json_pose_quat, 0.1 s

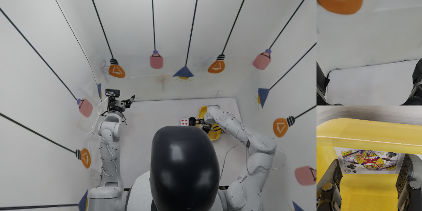R 453 -267 25, 0 2 -100, 99 -17 -1, 77. L 556 246 339, 95 -14 -26, -14 -99 2, 120. Camera 15 35 1258, 45 1 -89, -2 -100 -2
{"right": {"position": [0.453, -0.267, 0.025], "rotation": [0.008, -0.765, -0.644, -0.006], "gripper": 0.077}, "left": {"position": [0.556, 0.246, 0.339], "rotation": [0.050, 0.793, -0.050, 0.604], "gripper": 0.120}}

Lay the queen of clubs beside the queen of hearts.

{"right": {"position": [0.455, -0.268, 0.068], "rotation": [0.007, -0.764, -0.645, -0.010], "gripper": 0.075}}
